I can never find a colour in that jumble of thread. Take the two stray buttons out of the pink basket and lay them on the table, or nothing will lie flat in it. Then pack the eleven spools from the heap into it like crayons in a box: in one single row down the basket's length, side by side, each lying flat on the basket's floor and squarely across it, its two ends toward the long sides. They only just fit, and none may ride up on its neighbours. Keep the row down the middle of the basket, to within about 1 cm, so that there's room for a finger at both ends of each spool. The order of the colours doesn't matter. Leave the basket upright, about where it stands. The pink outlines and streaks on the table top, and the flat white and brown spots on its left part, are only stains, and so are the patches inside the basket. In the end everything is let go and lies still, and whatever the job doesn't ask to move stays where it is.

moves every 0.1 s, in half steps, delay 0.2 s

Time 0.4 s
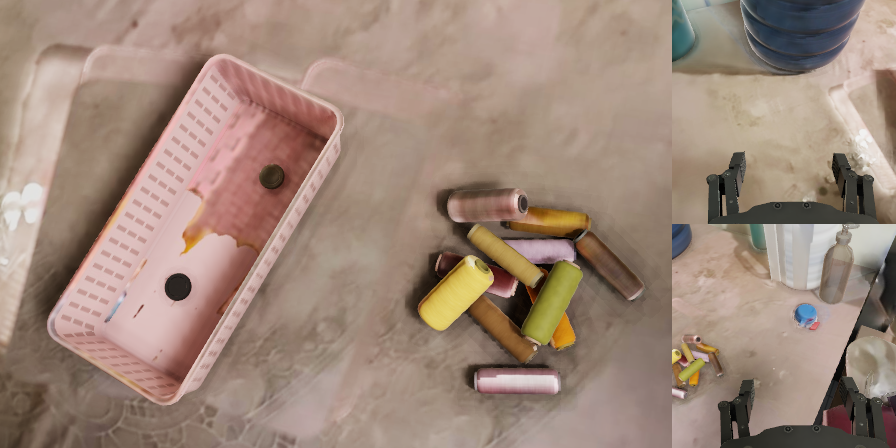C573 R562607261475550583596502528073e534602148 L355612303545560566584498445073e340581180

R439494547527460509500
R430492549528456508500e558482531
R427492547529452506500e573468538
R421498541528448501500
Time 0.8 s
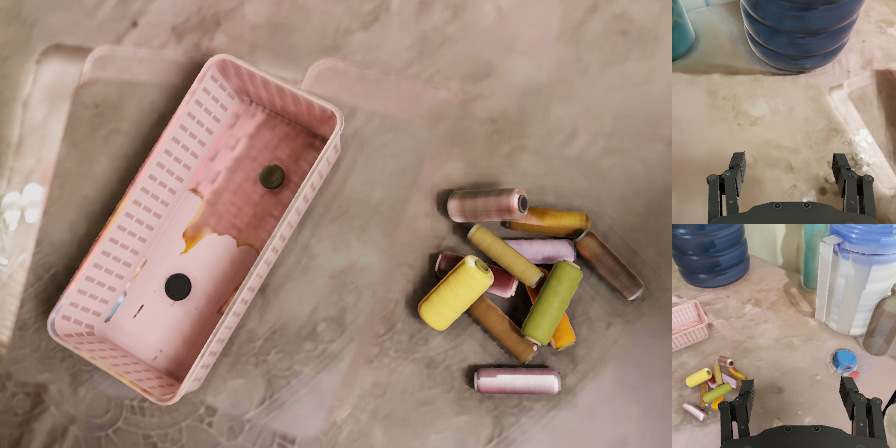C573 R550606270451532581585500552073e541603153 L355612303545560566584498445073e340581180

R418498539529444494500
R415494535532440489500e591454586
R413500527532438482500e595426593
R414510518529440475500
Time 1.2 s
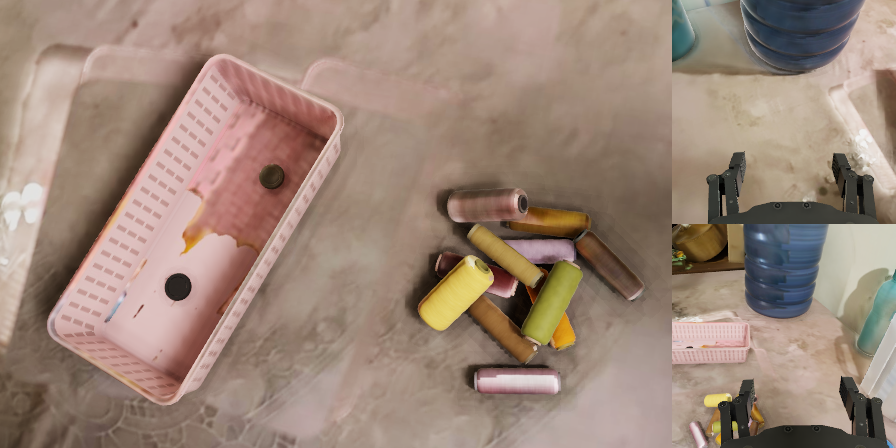C573 R533604279422517561558483579073e556597165 L355612303545560566584498445073e340581180

R417516510528440470500
R420522505529440464500e529496609
R423532500530440455500e517508606
R419532502533438450500e517486611
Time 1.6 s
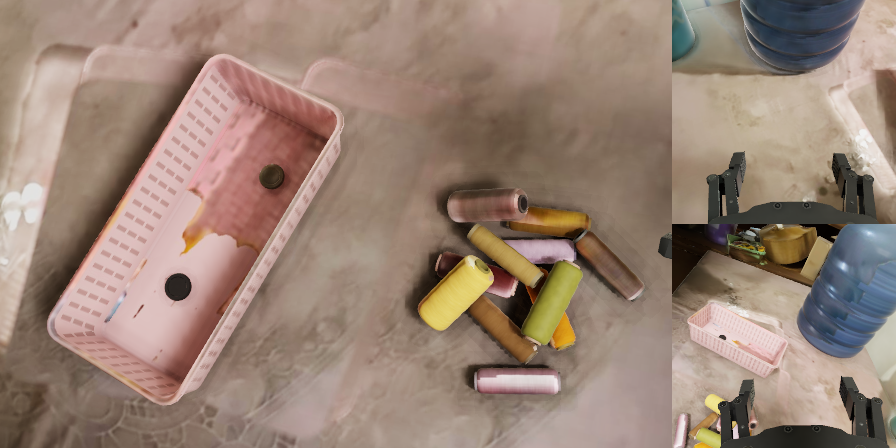C573 R516605282407523528516458589073e571584185 L355612303545560566584498445073e340581180

R428540498531442442500e515466603
R435550495530446436500e510460595
R448550494526456438500
R459548494520466444500
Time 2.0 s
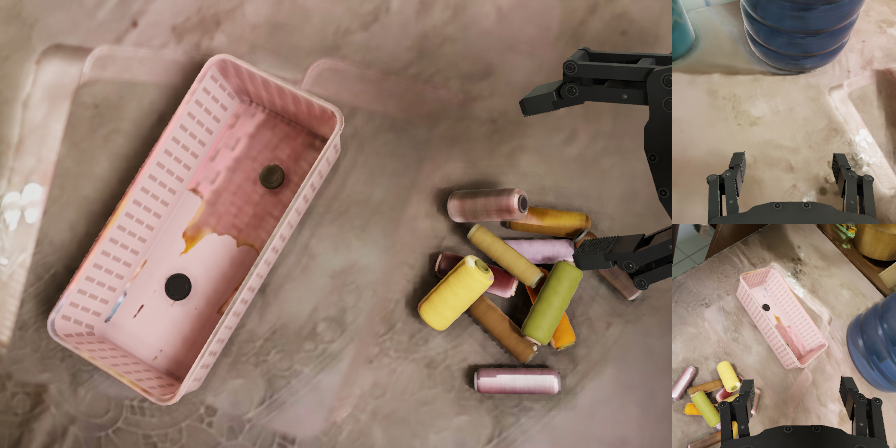C573 R503614281415553500466445576073e573582204 L355612303545560566584498445073e340581180

R471550494514474446500
R477550495512478446500e492456568
R486546496511484448500
R493544496510490450500
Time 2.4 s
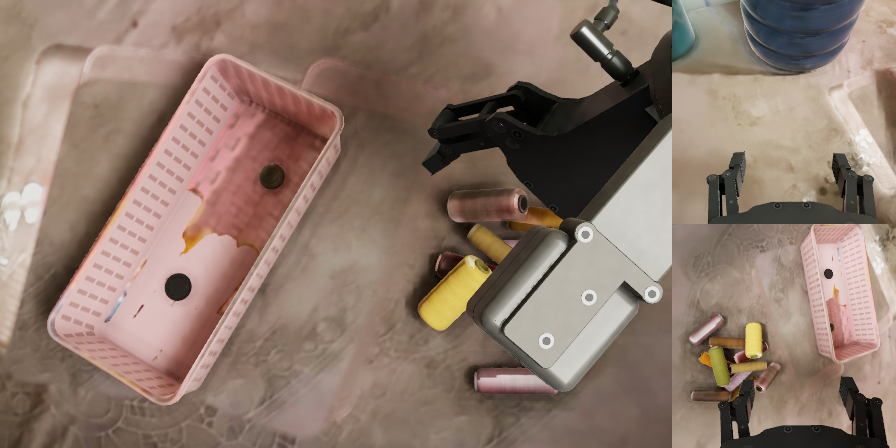C573 R496625281446584493430459558073e573576219 L355612303545560566584498445073e340581180

R497538493508494456500
R500534493505498461500
R501530494505500465500
R503526495504502470500
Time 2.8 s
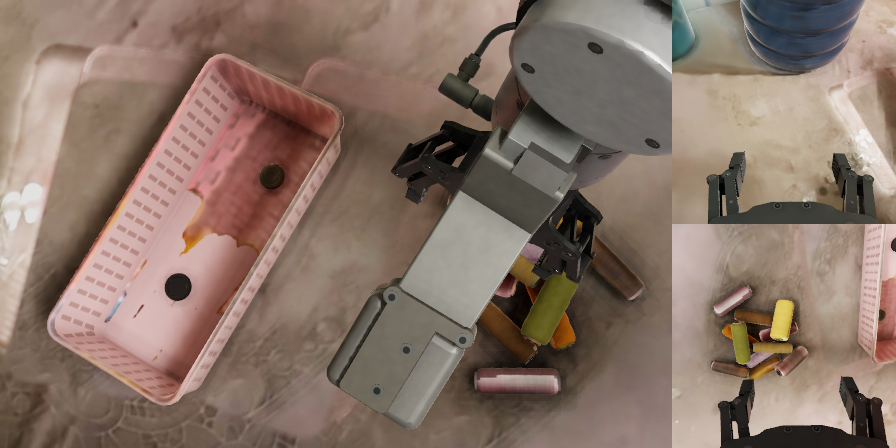C573 R495634281477597497417482552073e570568231 L355612303545560566584498445073e340581180

R505520496503502476500
R505516496500502481500e476460535
R504508498499502490500e486472519
hold
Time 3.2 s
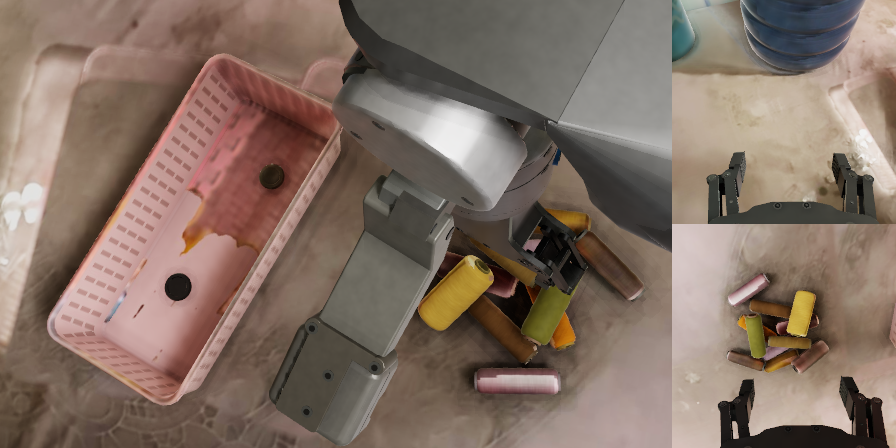C573 R496639280497600500416498554073e565561240 L355612303545560566584498445073e340581180

hold
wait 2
R486498501
R473496502
R441490509
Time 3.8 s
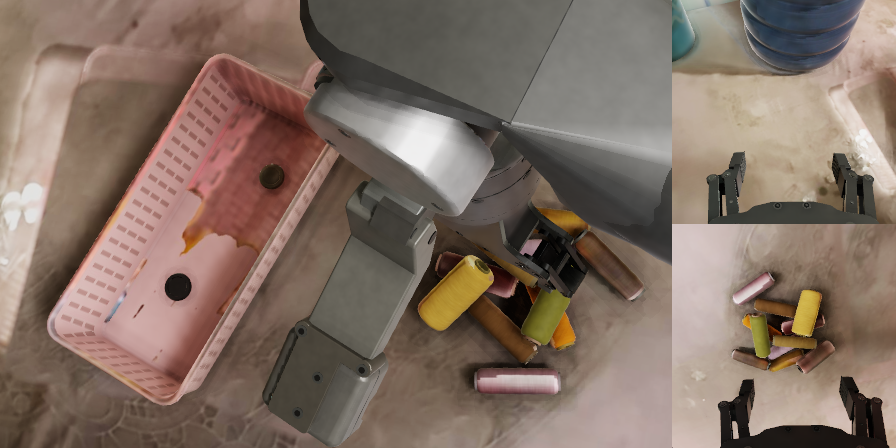C573 R496640280500600500416500555073e562557243 L355612303545560566584498445073e340581180

R415486513e438466567
R388484514e413462581
R383482520
R371480520
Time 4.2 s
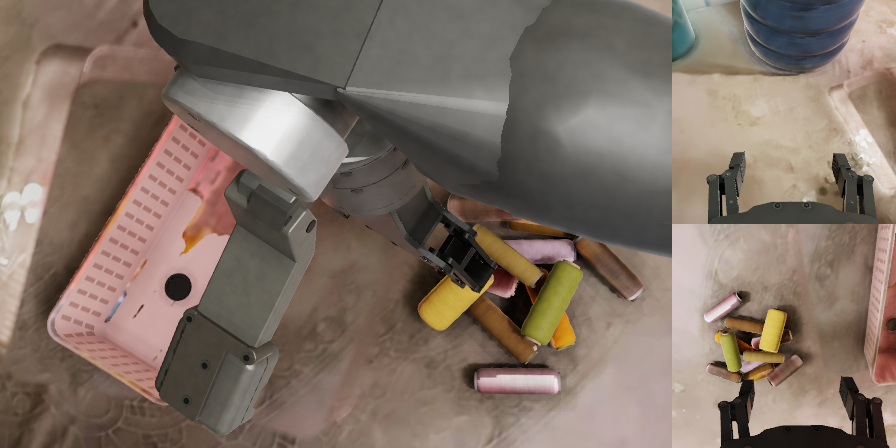C573 R482638281499600499417500555073e553554253 L355612303545560566584498445073e340581180

R367480518
R381484514
R397486512e400476530
R429490508e428466515
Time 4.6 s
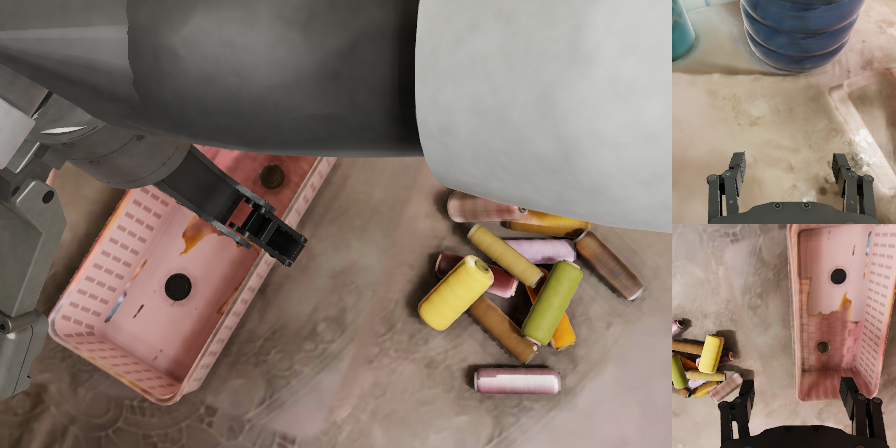C573 R456634285500600500416500555073e532551267 L355612303545560566584498445073e340581180

R462492512
R486496508
R495498501
hold
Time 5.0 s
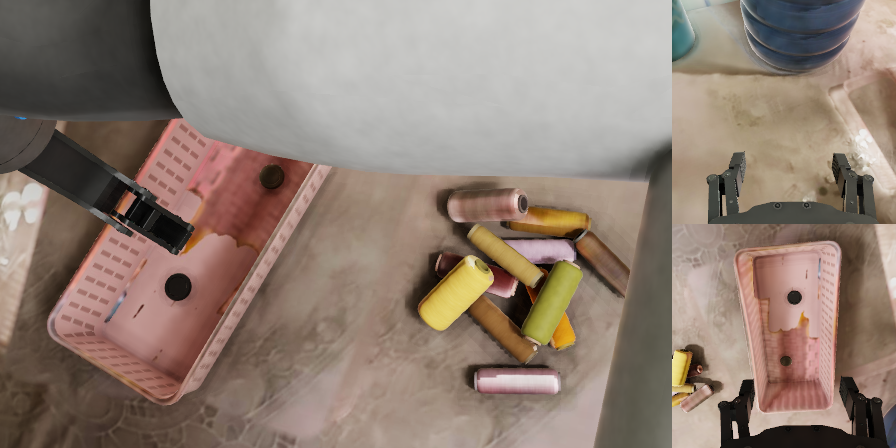C573 R443632287500600500416500555073e519548271 L355612303545560566584498445073e340581180

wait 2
R496514495
R493530493
R490568482501496498460e475512506
R485598475501496498460e466528510
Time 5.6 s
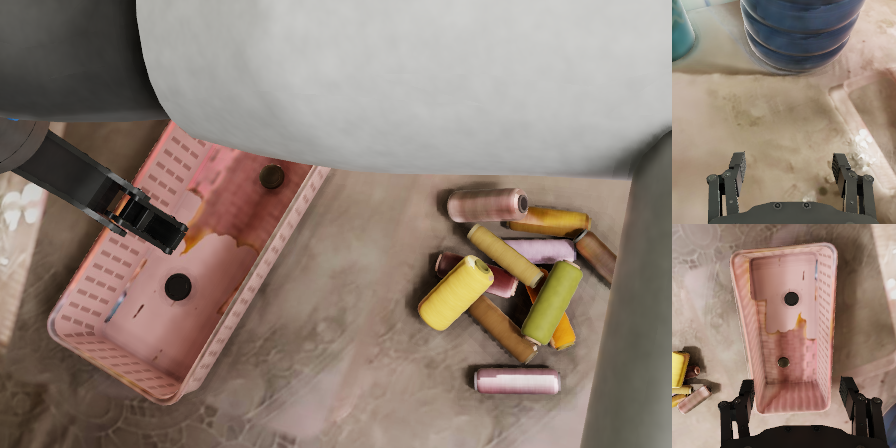C573 R442634287500600500416500555073e517548271 L355612303545560566584498445073e340581180

R486610468499494497469
R485610470498494499488
R492580479
R498552487
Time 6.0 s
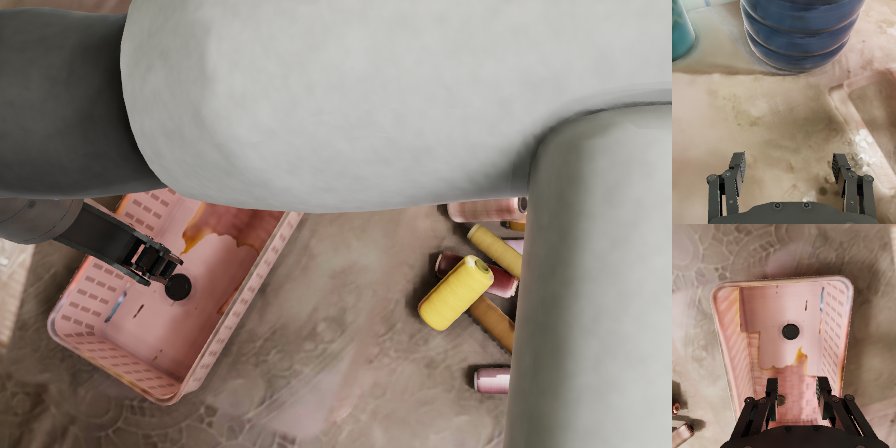C573 R438652282500600501414499552032e511554273 L355612303545560566584498445073e340581180

R499524497
R501510498e502518501
Re504514500
hold
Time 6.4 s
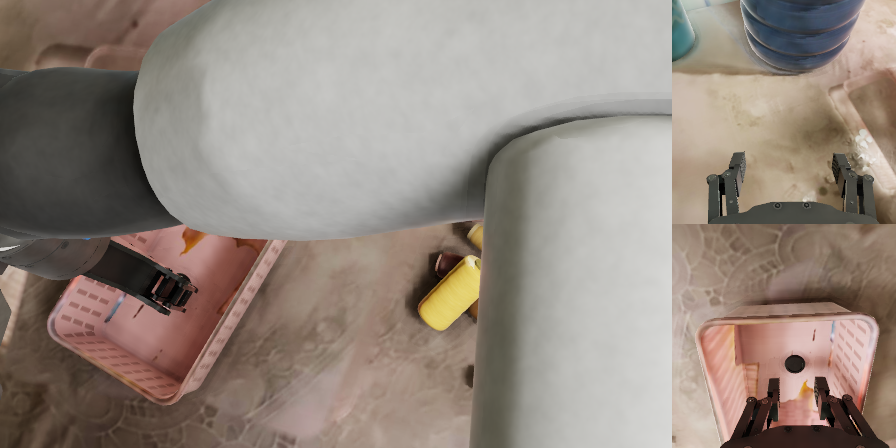C573 R438661280500600501414500551030e509560274 L355612303545560566584498445073e340581180

hold
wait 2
R500510500
R500518500
R503524499
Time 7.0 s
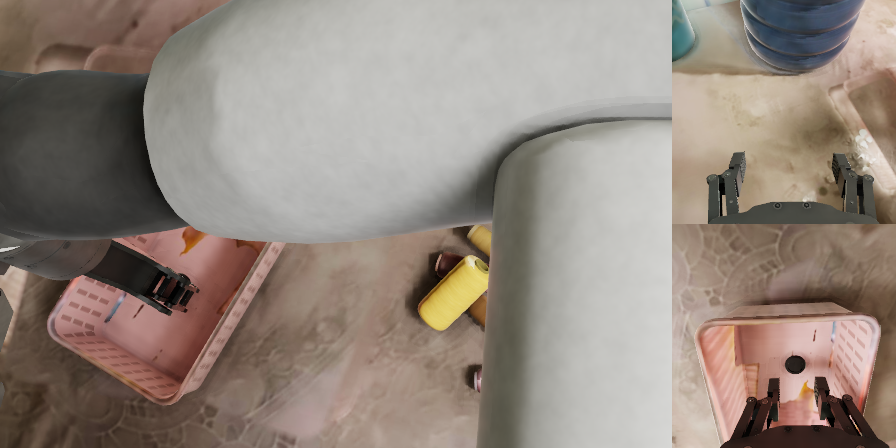C573 R438662280500600500414500551030e509562274 L355612303545560566584498445073e340581180

R501528498
R501524498
R502520497e503528499
R501512498e505524499
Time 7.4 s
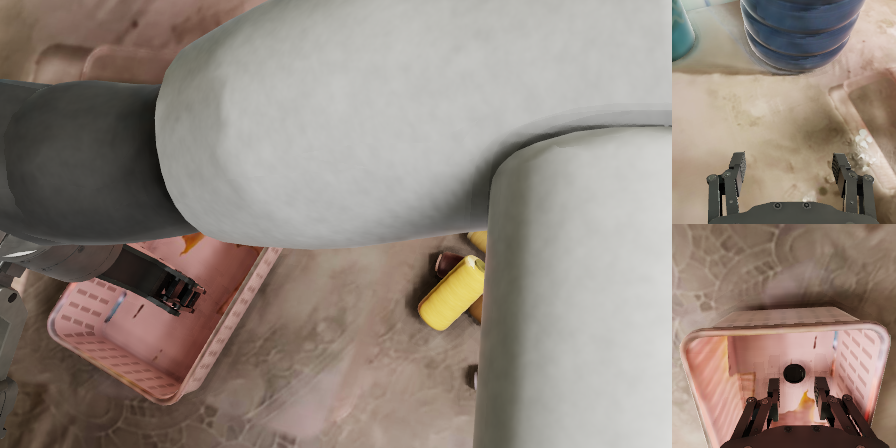C573 R438666281500600501414499552030e509565274 L355612303545560566584498445073e340581180

R499504495
hold
hold
hold
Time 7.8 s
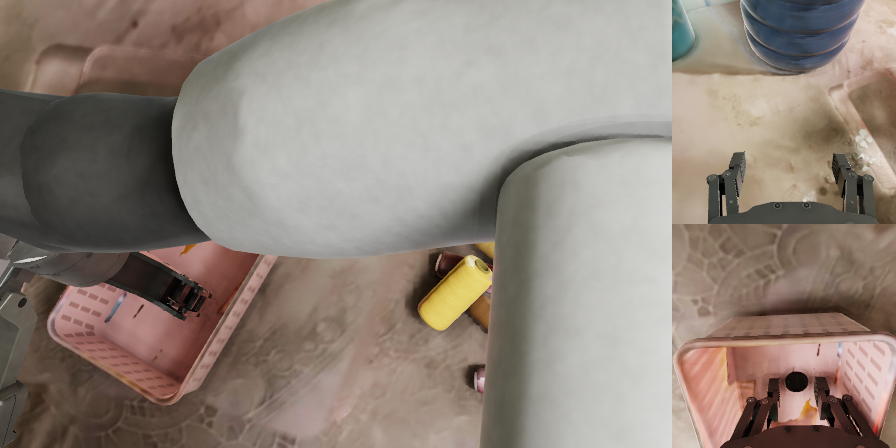C573 R438668280500600501414500551030e509568274 L355612303545560566584498445073e340581180

R500502500
R500504500
R500504500
R500506500
R500506500
R501506498
R501506498e503514499
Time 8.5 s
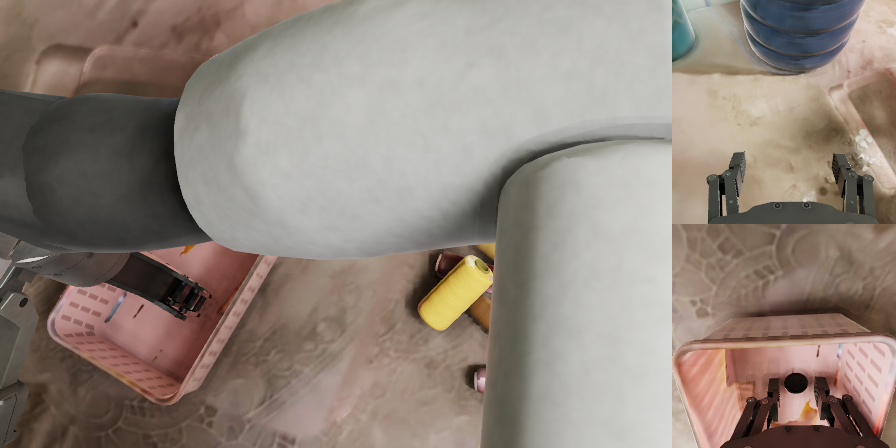C573 R438668280500600500414500551030e509569274 L355612303545560566584498445073e340581180

R501508498e503516499
R501506498
R500500500
hold
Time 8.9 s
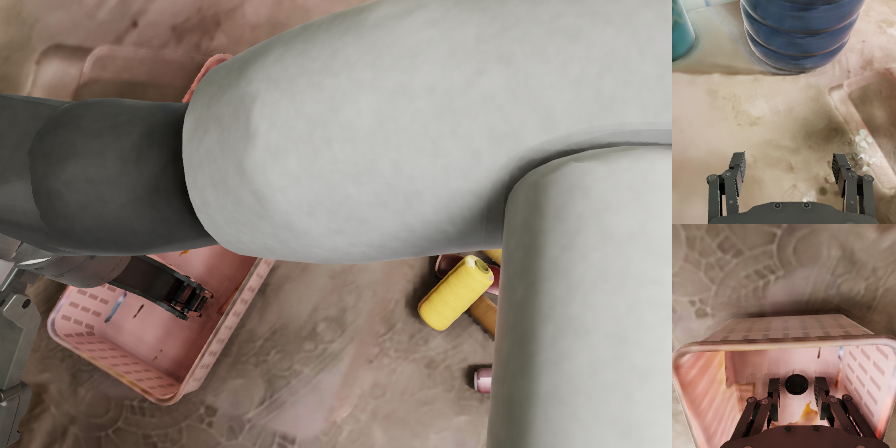C573 R438669280500600501414500551030e510570274 L355612303545560566584498445073e340581180

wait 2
R500502500500500500481
R500502500500500500481
R500502500500500500489
R500502500500500500493
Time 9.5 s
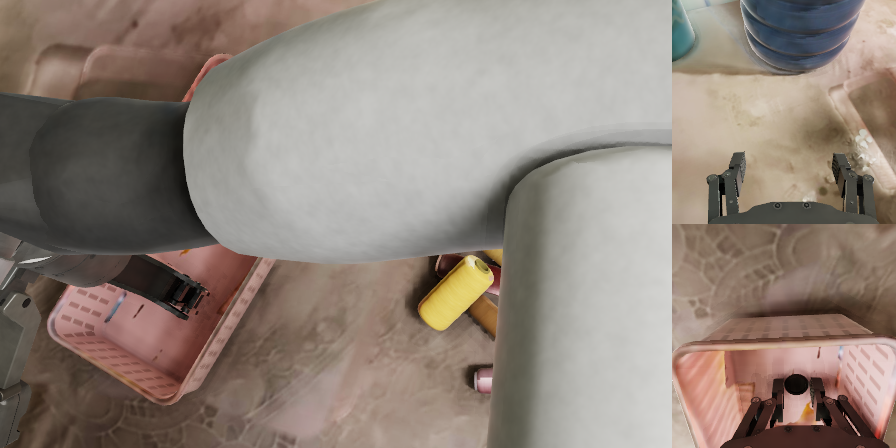C573 R438669281500600501414500551021e510570274 L355612303545560566584498445073e340581180

R501502498500500500493
R501502498500500500493
R500486500
R500472500
R499432502
R498404503
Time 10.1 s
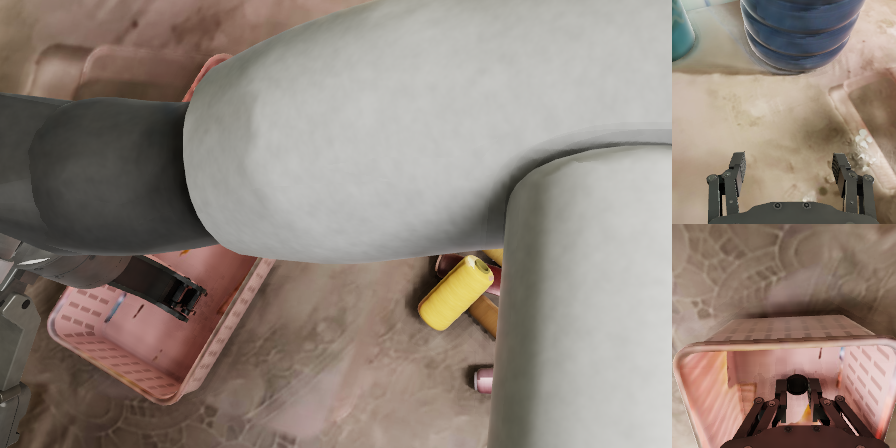C573 R438668280500600500414500551018e510569274 L355612303545560566584498445072e340581180

R509406501
R525420494
R564460480
R591492469e583460476
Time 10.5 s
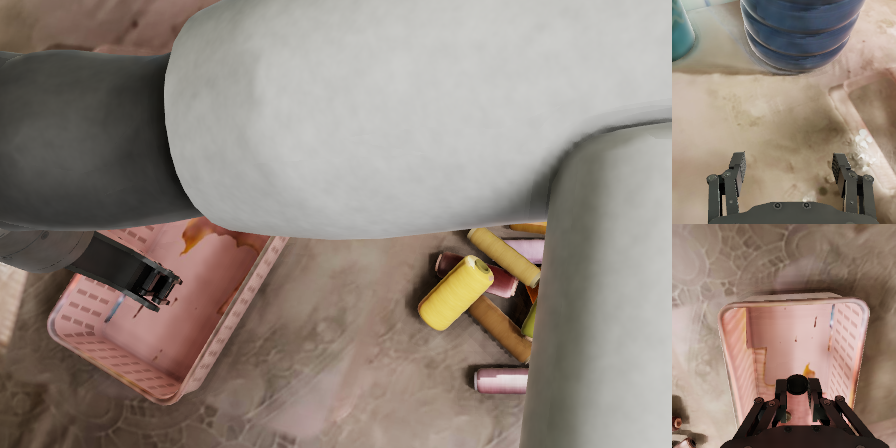C573 R440652279500600500414500551018e515561273 L355612303545560566584498445072e340581180

R613516457e594466466
R621522455
R595550464
R562572475
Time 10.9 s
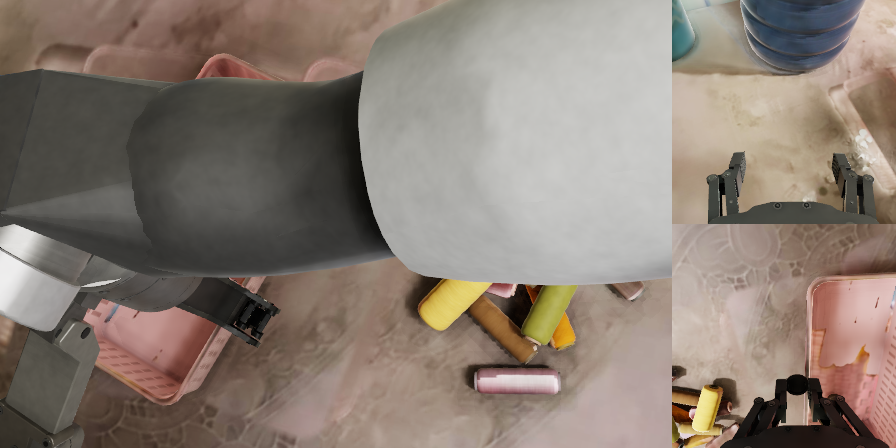C573 R459651273499600501414499551018e530555269 L355612303545560566584498445072e340581180

R529576483
R511568490
R501546498
R503528499
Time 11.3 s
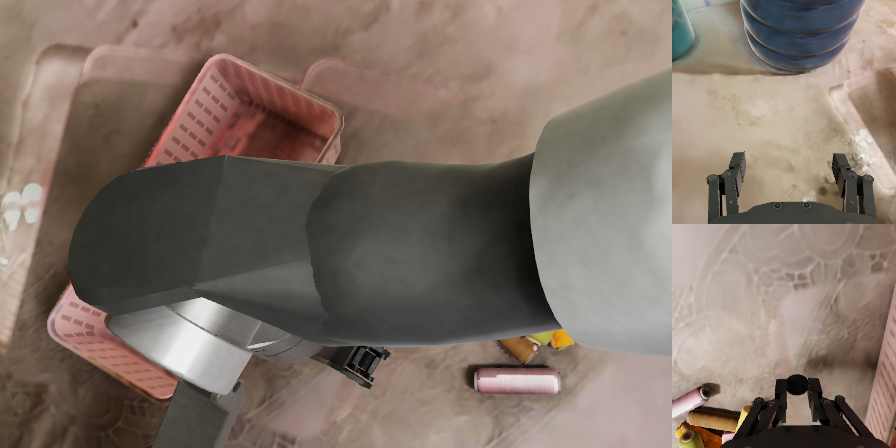C573 R469664268500600501414499551018e539559265 L355612303545560566584498445072e340581180

R501512503
R502504501
hold
hold
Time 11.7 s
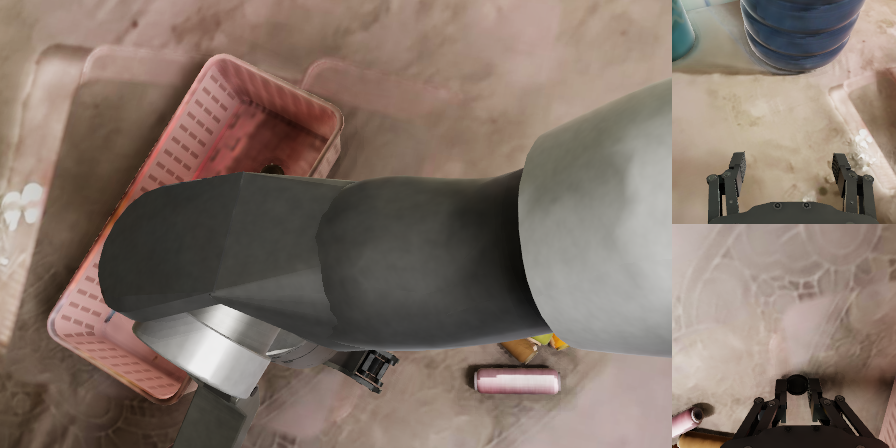C573 R470669268500600500414500551018e538562266 L355612303545560566584498445072e340581180

R499498502500500500514
R498498503500502500512
R499498502500502500508
hold
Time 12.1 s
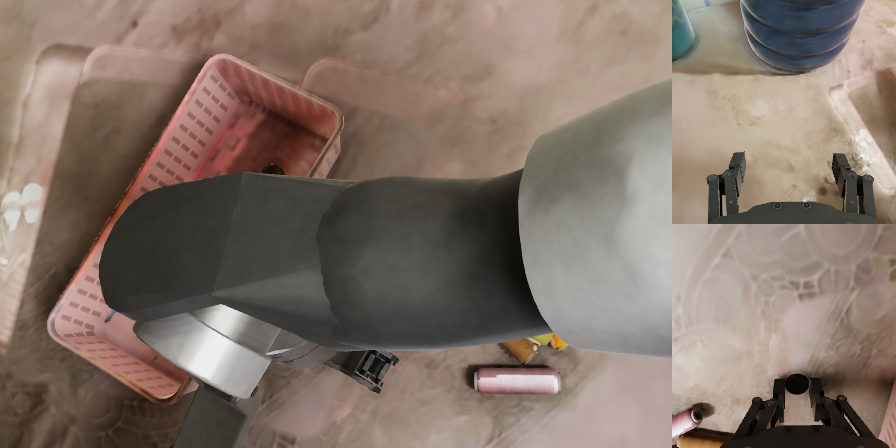C573 R470670268500600500414500552025e538562266 L355612303545560566584498445072e340581180

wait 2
R498486499
R500472500
R495440516
R492416525
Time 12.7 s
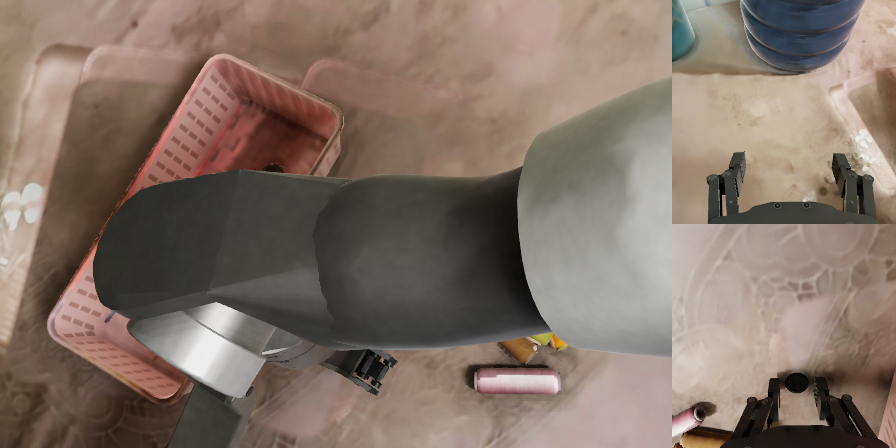C573 R470668268500600500415500552029e538561266 L355612303545560566584498445072e340581180

R472418565
R459432594
R448448616
R449456619
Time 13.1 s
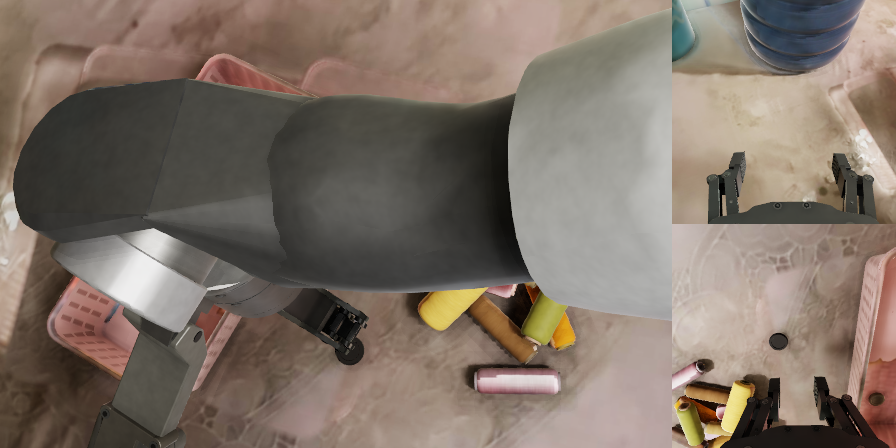C573 R466653275500600499414501552029e537554266 L355612303545560566584498445072e340581180

R459484599e438488521
R467510581e444498520
R486550546
R496580521
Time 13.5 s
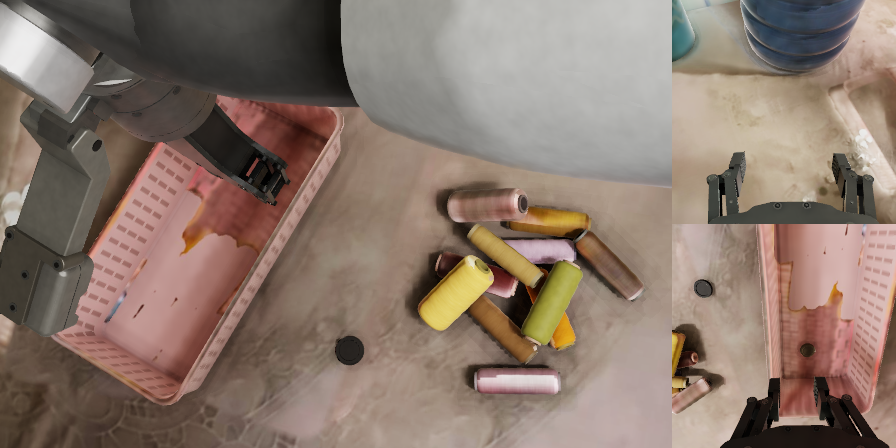C573 R456647296499600500414500552029e526552270 L355612303545560566584498445072e340581180

R503570502
R503546499
R501522503
R502510501
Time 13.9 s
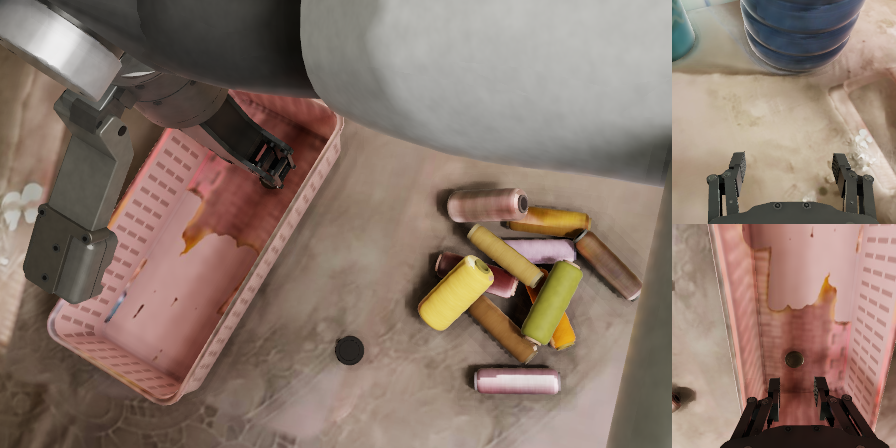C573 R455659300500600500415500552029e521558272 L355612303545560566584498445072e340581180

hold
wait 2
R502506501
R500512500
R501516498
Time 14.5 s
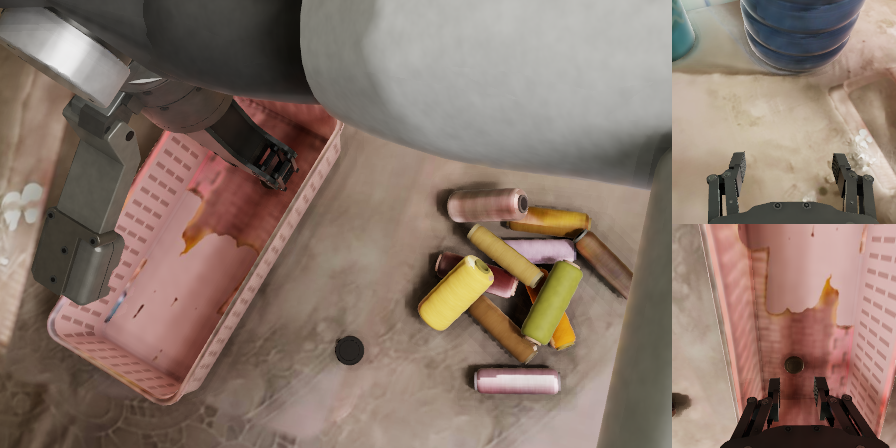C573 R455661300500600500415500552029e520560272 L355612303545560566584498445072e340581180

R503518499
R503520502
R502520501
R500518500
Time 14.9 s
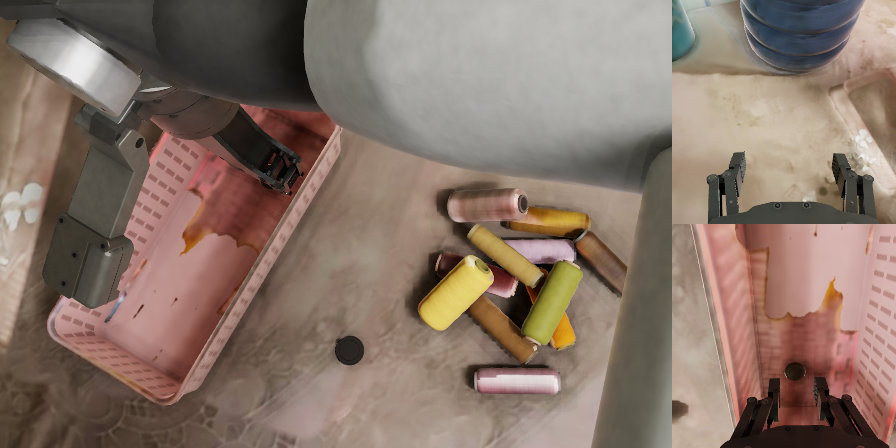C573 R455665300500600500415500552029e520561273 L355612303545560566584498445072e340581180

R500516500
R500512500
R501510498
R500506500500498500481e505514499
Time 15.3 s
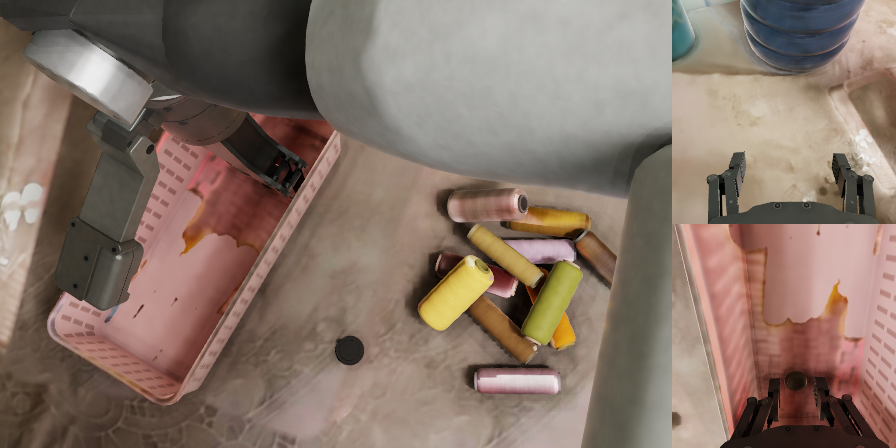C573 R455668301500600500415500552029e519563273 L355612303545560566584498445072e340581180

R502502501500498500481e505514499
R498500499499500502488
R500498500500502500494
R500498500500502500494
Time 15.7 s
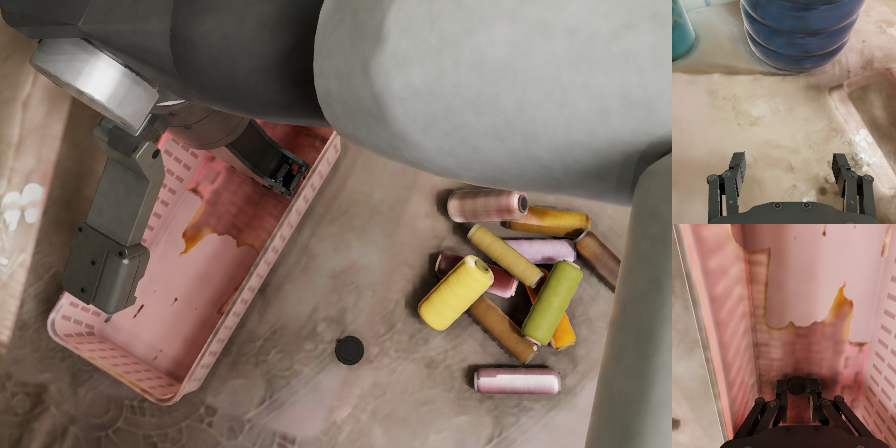C573 R455669300500600500414500551017e519565273 L355612303545560566584498445072e340581180

R499498502500500500494
R500498500500500500504
hold
hold
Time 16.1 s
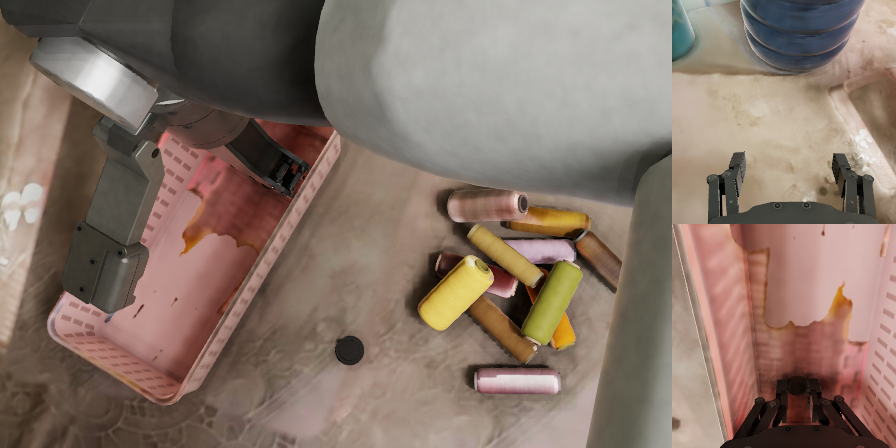C573 R455669300500600500414500551017e519565273 L355612303545560566584498445072e340581180

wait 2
R500486500
R500474500
R498438503
R501410503
R507402507
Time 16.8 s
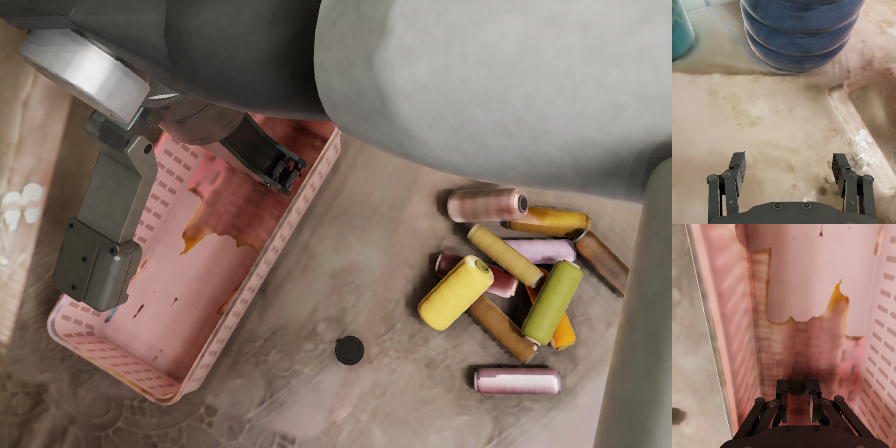C573 R455665300501600500414501552017e520563272 L355612303545560566584498445072e340581180

R517410506
R548452510
R572490513
R603526516e562486472
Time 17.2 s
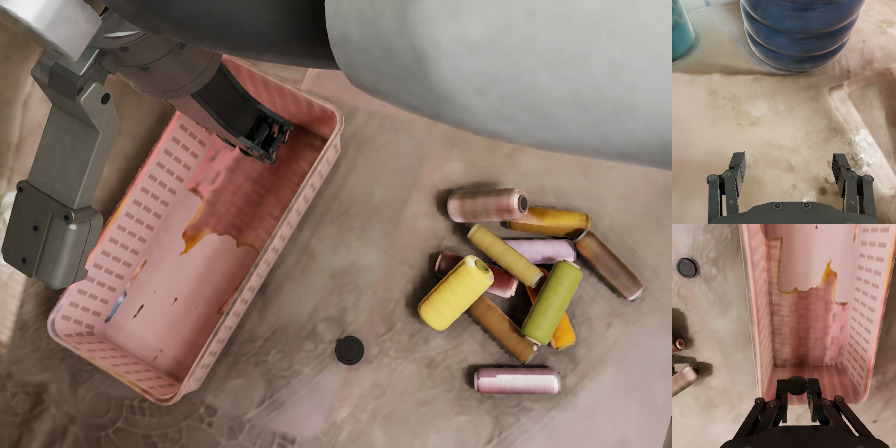C573 R459648301500600500414500552017e526553270 L355612303545560566584498445072e340581180

R617544515e564494469
R631552516
R627554514
R617554512
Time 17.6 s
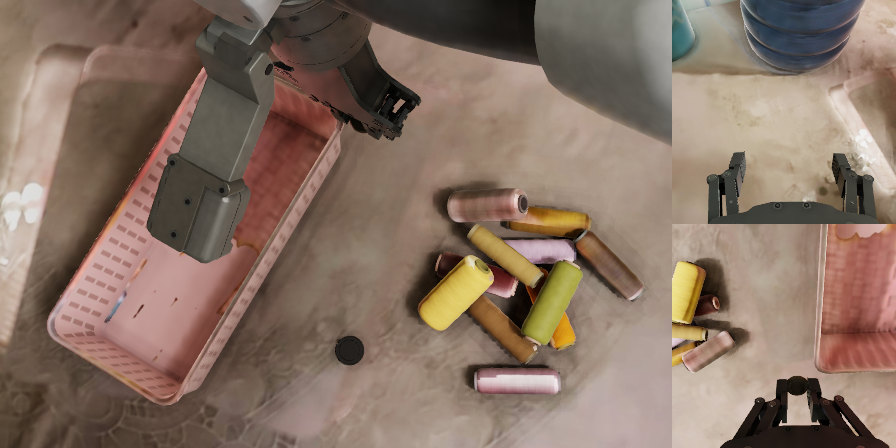C573 R479652304500600501414499551017e538552264 L355612303545560566584498445072e340581180

R610550511
R573550507
R543552503
R515542498e504532500
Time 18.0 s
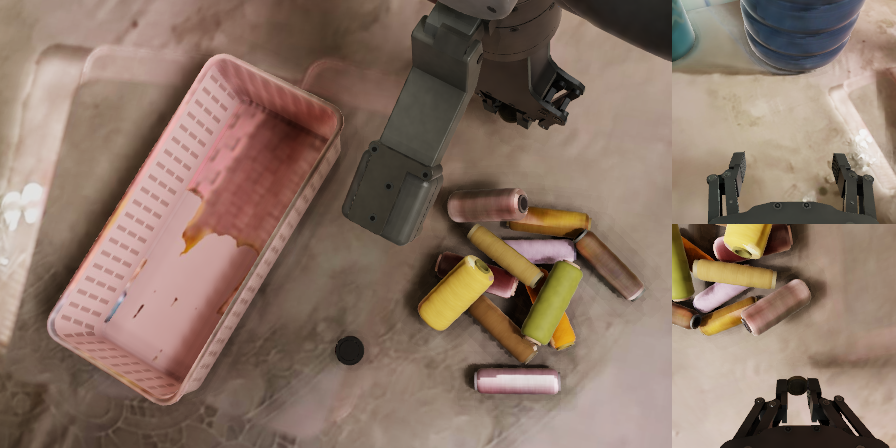C573 R501662308500600501414499551017e548555258 L355612303545560566584498445072e340581180

R507530497e503526499
R498514499
R499504502
hold
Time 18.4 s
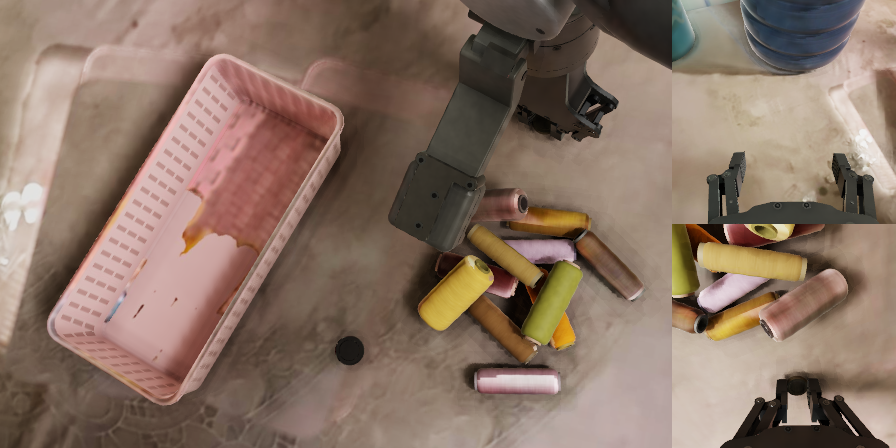C573 R505669308500600500414500552017e550560258 L355612303545560566584498445072e340581180

hold
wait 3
R498500499500500500514
R498500499500500500513
R500500500500500500509
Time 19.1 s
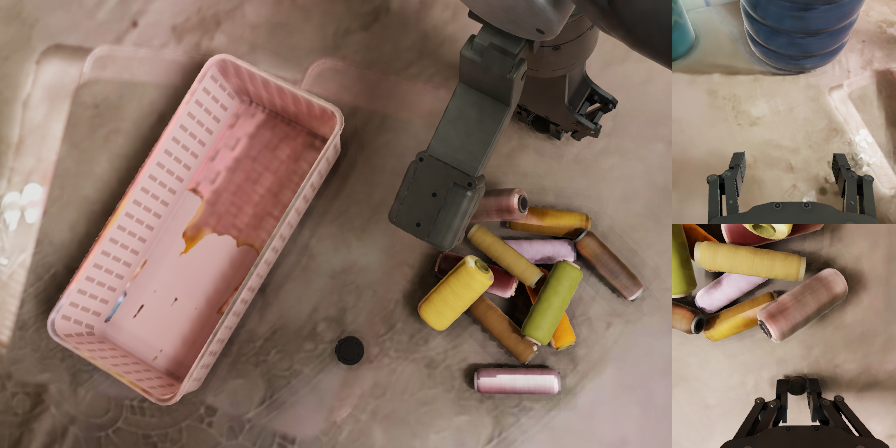C573 R505669308500600500414500552019e549560258 L355612303545560566584498445072e340581180

hold
hold
hold
R500488500
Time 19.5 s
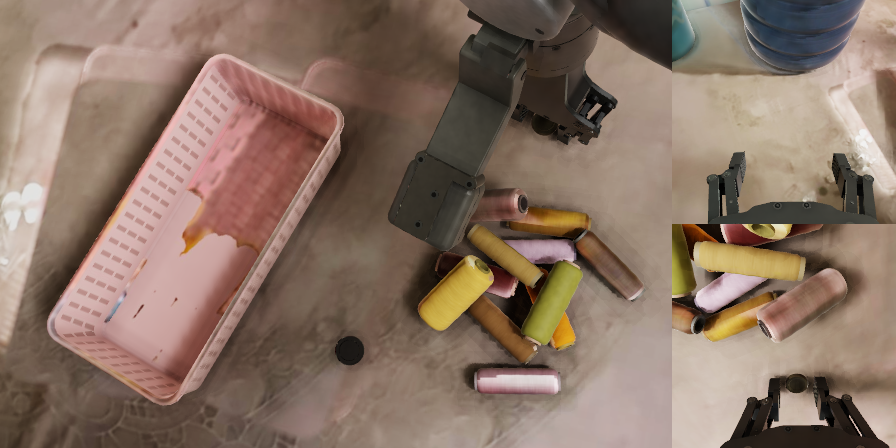C573 R505669308500600500414500552029e549560258 L355612303545560566584498445072e340581180

R500476500
R490470489499492495500
R480470476496486488500
R458462453490462470536
R447452437486442454536
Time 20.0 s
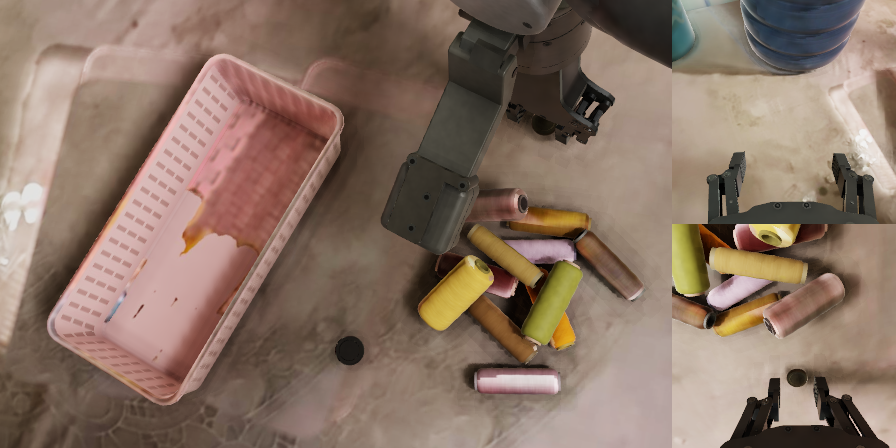C573 R504665306503600499413503549029e548558259 L355612303545560566584498445072e340581180

R450460444487444459523
R465472458489458468506e401456536
R484494476495480481500e426462521
R495512490500492493500
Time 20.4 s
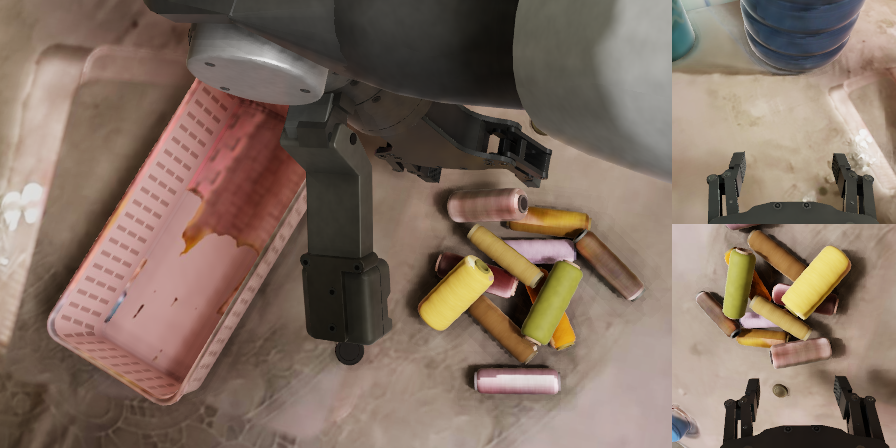C573 R494658295530595496406531515064e533552267 L355612303545560566584498445072e340581180

R505512496
R504504498
hold
hold
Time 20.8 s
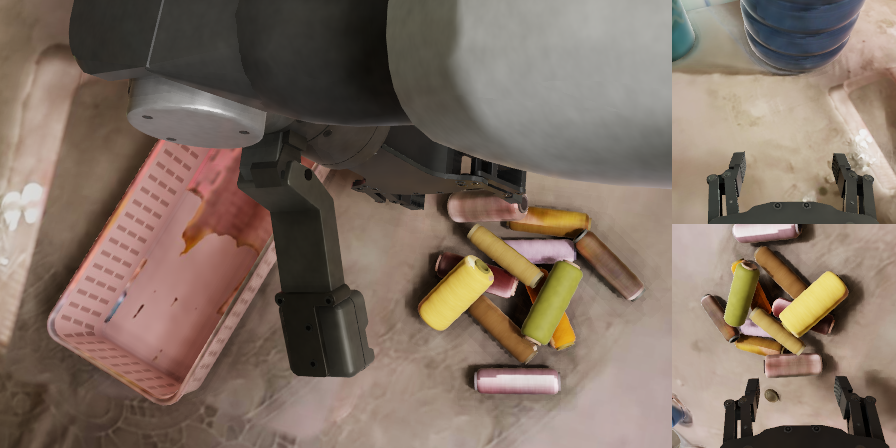C573 R492658292536593497407536508064e525548269 L355612303545560566584498445072e340581180

hold
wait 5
R500502500500502496500
R502506501500504493500
R501510498498504492500
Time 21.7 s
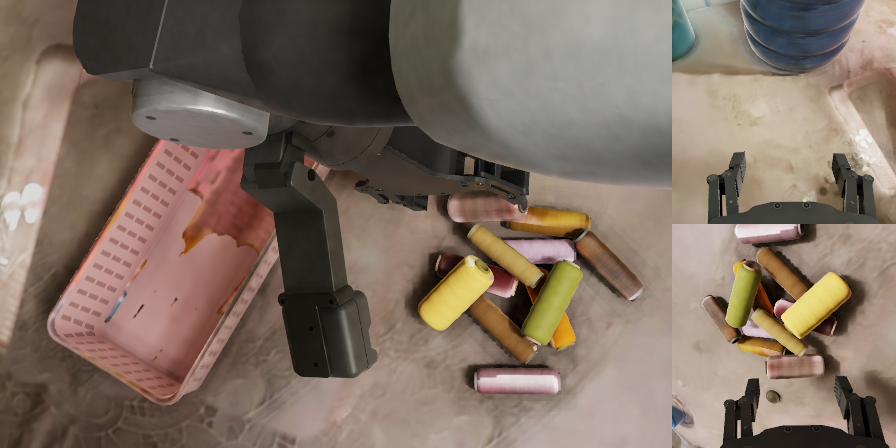C573 R493658292537593497407537509064e525548269 L355612303545560566584498445072e340581180

R505510499497504489500e464500509
R505512499499504490500e467498508
R508512502501502491500
R509514501
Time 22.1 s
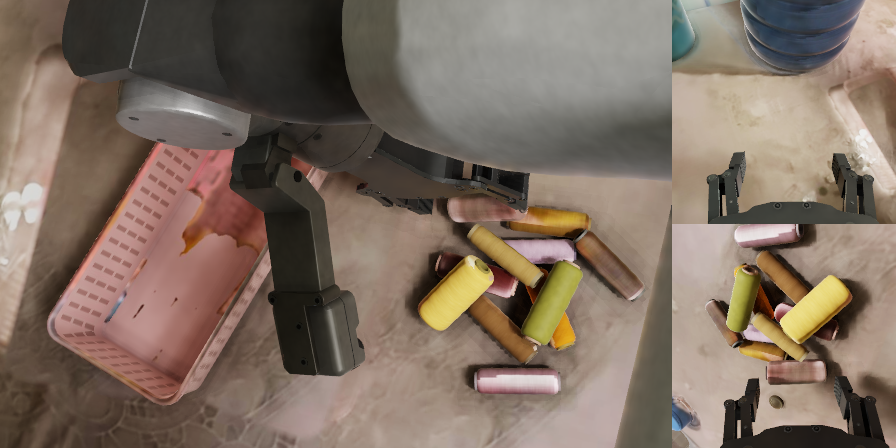C573 R493660292542591495410542511064e520549271 L355612303545560566584498445072e340581180

R507516497
R507514497
R507514497
R505510499500502500484
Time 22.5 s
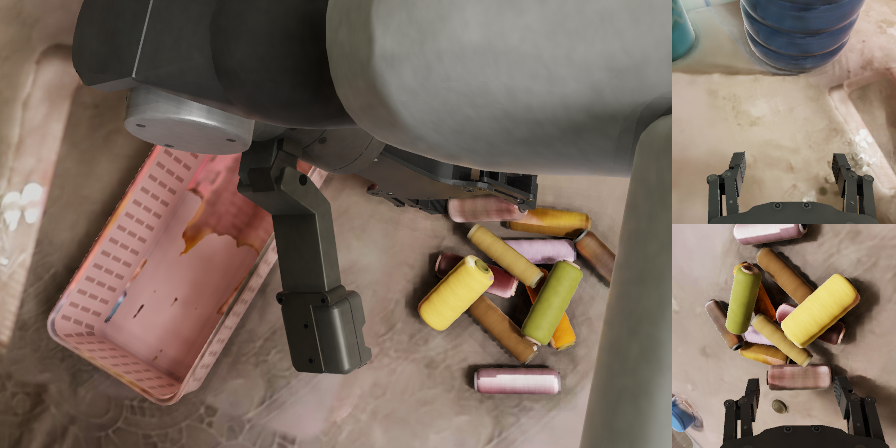C573 R495663292544590495411544511064e518550272 L355612303545560566584498445072e340581180

R503504499500502500484
R500502500500500500490
R500500500500500500494
R500500500500500500494
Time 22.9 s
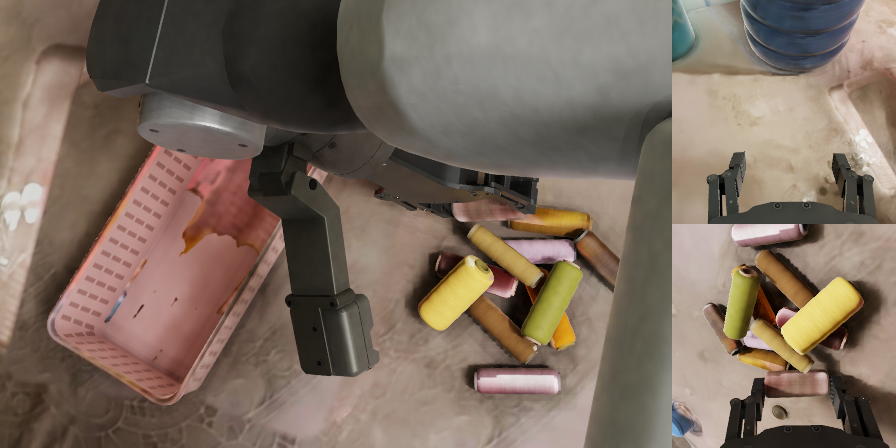C573 R495664292544590495411544511055e519551272 L355612303545560566584498445072e340581180

R500500500500500500494
R496488500500500500504
R493474500
R484448500
R478430498
R441440485504508512500
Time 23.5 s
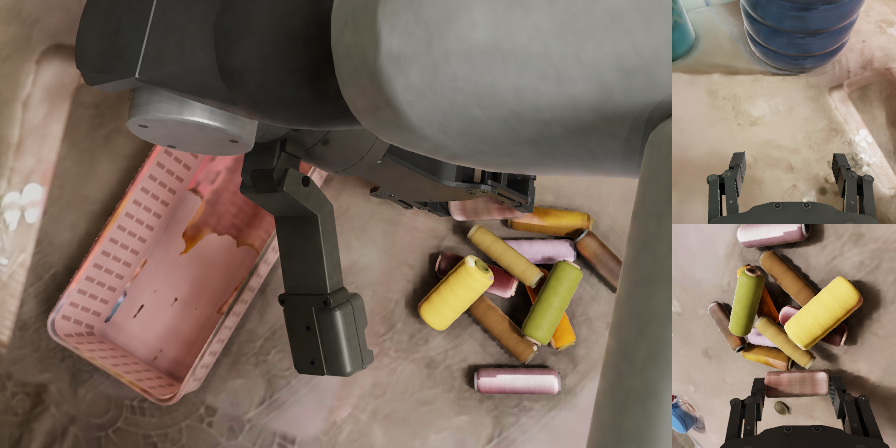C573 R495661292544589494411545512055e519549271 L355612303545560566584498445072e340581180

R407456472508518521500
R384470460510522525500e477472495
R374478456509522527500e469480500
R374480454509520524500
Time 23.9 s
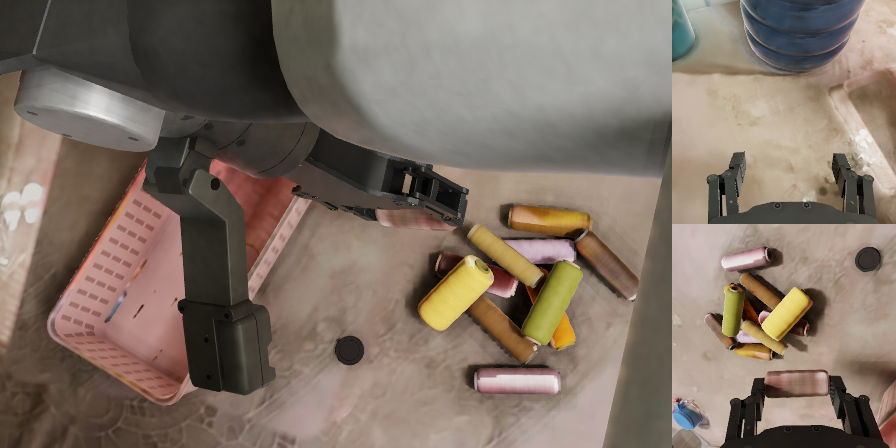C573 R481651287535594494409535522055e518543270 L355612303545560566584498445072e340581180

R374480454508520526500
R371480450509520527500
R373482451508520526500
R395486457505516522500
